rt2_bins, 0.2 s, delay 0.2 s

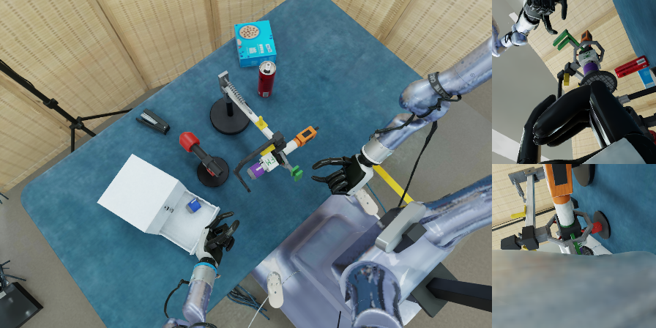R 272 -16 189, 84 46 -29, -39 13 -91, 42, tips -25 91 117, -43 122 140, -31 76 72, -48 78 65, -63 79 55. L 325 234 148, 25 -93 28, 58 -9 -81, 47, tips 12 90 121, 31 126 141, 29 79 84, 44 75 72, 59 76 62. Camera 242 261 920, 22 -19 -96, -65 -76 0

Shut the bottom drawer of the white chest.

0 154 97 124 117 97 131 138 128 128 128 128 128 128 128 128 128 128 128 128 128 128 128 128 128 128 128 128 128 124 128 128 128 128 128 128 128 128 128 128 128 128 128 128 128
